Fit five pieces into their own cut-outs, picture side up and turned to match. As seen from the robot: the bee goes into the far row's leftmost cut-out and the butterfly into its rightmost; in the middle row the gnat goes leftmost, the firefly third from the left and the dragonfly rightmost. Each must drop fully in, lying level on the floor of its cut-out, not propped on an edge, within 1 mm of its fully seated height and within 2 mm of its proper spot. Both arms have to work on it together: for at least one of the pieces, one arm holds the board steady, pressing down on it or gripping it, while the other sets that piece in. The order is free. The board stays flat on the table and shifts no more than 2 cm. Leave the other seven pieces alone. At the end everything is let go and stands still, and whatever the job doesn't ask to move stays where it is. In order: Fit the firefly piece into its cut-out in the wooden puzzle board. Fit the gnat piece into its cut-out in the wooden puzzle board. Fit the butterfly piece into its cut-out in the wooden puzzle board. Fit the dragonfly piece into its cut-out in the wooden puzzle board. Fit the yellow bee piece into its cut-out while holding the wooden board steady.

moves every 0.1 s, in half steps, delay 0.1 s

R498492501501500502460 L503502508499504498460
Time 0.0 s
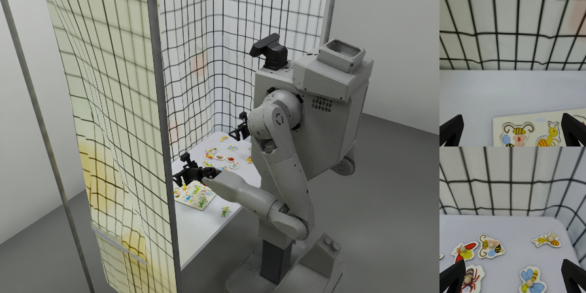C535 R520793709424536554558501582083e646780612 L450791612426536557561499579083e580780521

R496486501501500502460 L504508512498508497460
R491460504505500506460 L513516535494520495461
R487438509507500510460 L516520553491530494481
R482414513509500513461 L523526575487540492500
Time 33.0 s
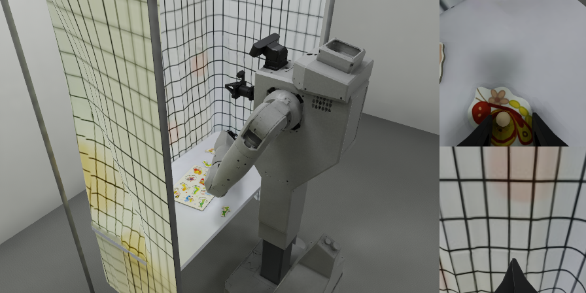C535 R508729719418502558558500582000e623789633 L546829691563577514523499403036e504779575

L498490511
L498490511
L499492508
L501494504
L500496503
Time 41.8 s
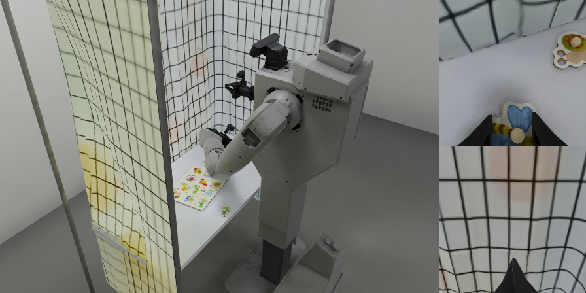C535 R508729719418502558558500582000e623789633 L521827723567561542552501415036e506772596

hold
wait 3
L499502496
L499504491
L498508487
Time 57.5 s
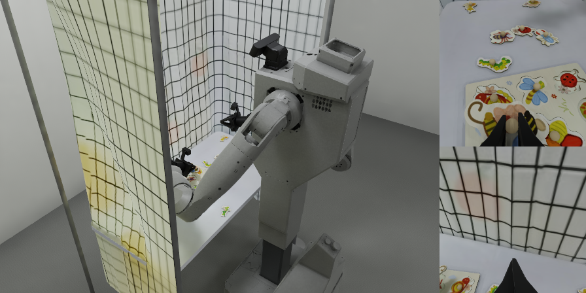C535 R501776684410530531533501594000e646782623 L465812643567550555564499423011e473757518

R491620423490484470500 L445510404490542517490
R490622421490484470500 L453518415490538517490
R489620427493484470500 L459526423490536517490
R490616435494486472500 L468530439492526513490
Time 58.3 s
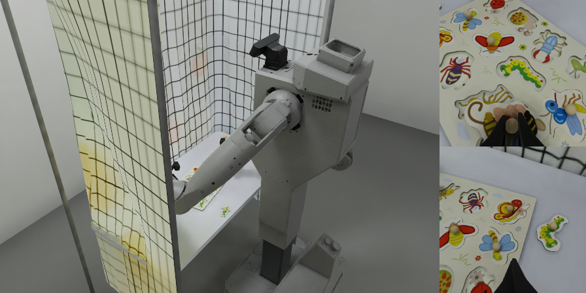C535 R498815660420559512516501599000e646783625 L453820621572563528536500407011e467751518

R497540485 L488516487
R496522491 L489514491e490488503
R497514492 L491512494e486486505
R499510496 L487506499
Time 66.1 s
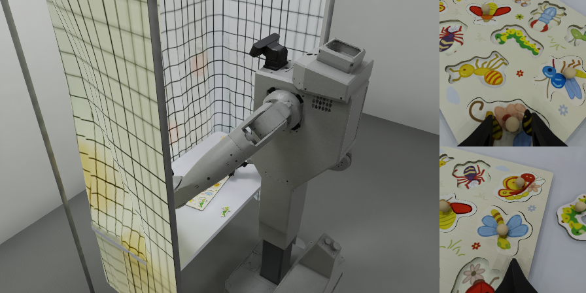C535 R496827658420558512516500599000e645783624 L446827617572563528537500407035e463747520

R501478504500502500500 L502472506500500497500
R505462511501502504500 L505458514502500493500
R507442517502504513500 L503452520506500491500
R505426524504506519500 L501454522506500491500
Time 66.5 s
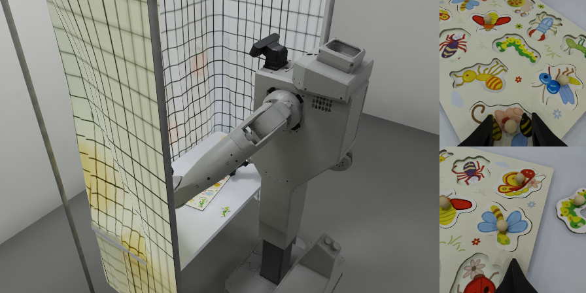C535 R500827658421560513517501599000e646782623 L447821618574560529537500407035e462745520

R499420526506506522500 L502466516504500495500
R496424522505506521500 L504476512502500496500e487482502
R496438518503504518500 L504484509e487482502
R493446518503502515500 L498484507
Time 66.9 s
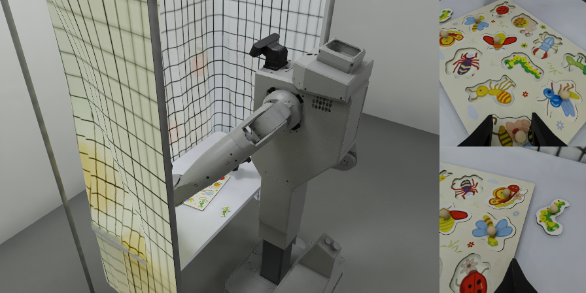C535 R502818662417554517520501598000e650780622 L448816620577557530537499407035e461744520

R489454513504500512500 L494484509
R489456513503500510500 L499492506
R487458509501500509500 L500496503
R488462507501500509500
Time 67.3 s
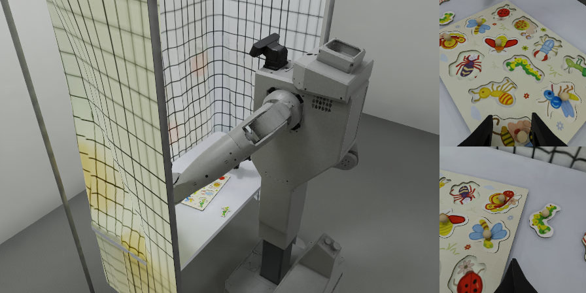C535 R502816663417552517520501598000e652780622 L447815621576557530537500407035e460742520

R486466505501500509500 Le491488501
R486466508504500509500 Le491488501
R486466508504500509500 L497496502
R486468508503500508500 L498496504
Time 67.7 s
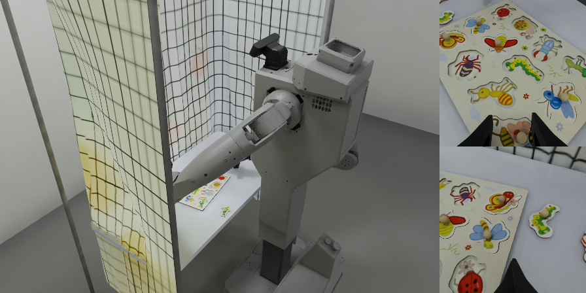C535 R502815663416552517520501598000e652780622 L447814621576557531537500407035e459741520

R488474504502500506500 L504502499
R492486503 L504504499
R495490504
R497494502
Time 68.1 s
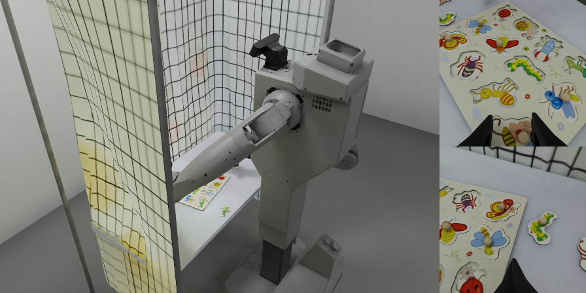C535 R501813663415550517520501598000e651780623 L447814621576557530537500407035e459741520

hold
hold
hold
hold
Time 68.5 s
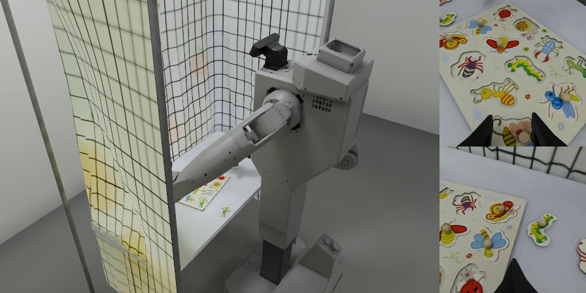C535 R501812664415550517520501598000e651780623 L447814621576557530537500407035e459741520

hold
hold
hold
hold
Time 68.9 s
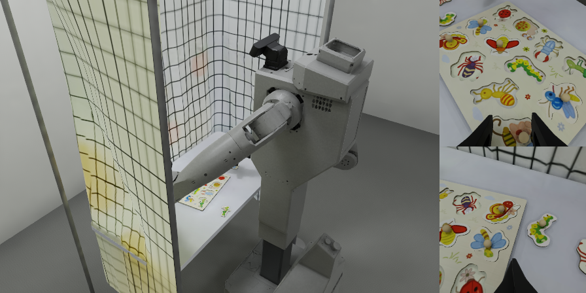C535 R501812664415550517520501598000e651780623 L447814621576557530537500407035e459741520

hold
hold
hold
hold
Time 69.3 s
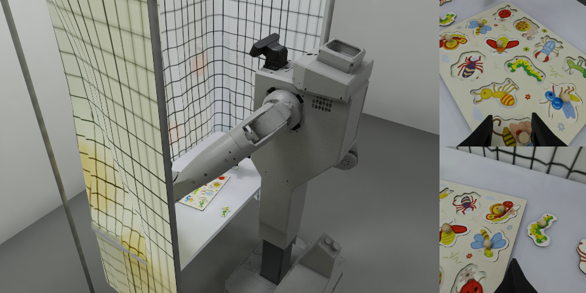C535 R501812664415550517520501598000e651780623 L447814621576557530537500407035e459741520

hold
hold
hold
hold
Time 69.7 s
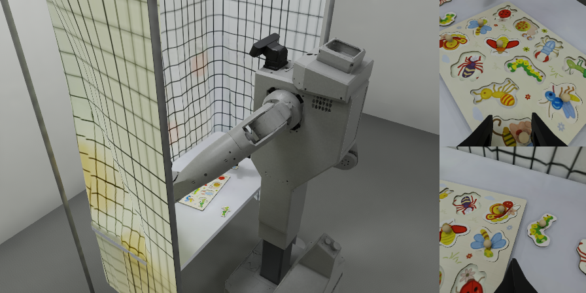C535 R501812664415550517520501598000e651780623 L447814621576557530537500407035e459741520

done
